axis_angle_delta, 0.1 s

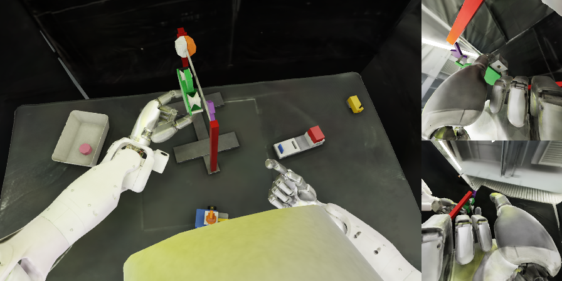R 339 -157 194, 12 51 85, -66 -60 45, 40, tips -53 -71 200, -48 -119 199, -27 -77 97, -7 -79 92, 11 -86 82. L 530 17 223, 11 -99 0, 99 11 -9, 30, tips -49 74 196, -49 114 195, -27 78 98, -6 80 93, 13 86 84. Camera 171 32 800, 41 -7 -91, -17 -99 0

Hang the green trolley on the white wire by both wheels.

right position: 0.0 0.0 0.0; rotation: 0.91 0.40 -0.12 0.1; gripper: 4.2; thumb: 0.0 0.0 0.0; index: 0.0 0.0 0.0; ring: 0.0 0.0 0.0
left position: 0.0 -0.2 0.0; rotation: 0.35 -0.70 0.62 0.1; gripper: 0.0; thumb: 0.0 0.0 0.0; ring: 0.0 0.0 0.0
